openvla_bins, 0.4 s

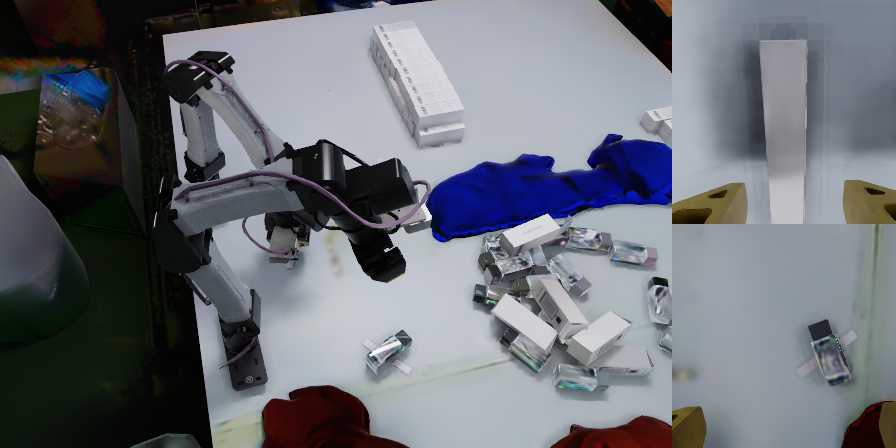R 82 46 953, 41 44 80, 33 75 -58, 71. L -105 40 1289, -1 59 80, -100 -7 3, 38. Camera 1086, 0 -60 -80

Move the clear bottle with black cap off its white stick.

135 163 154 120 102 132 190 132 93 123 122 111 105 136
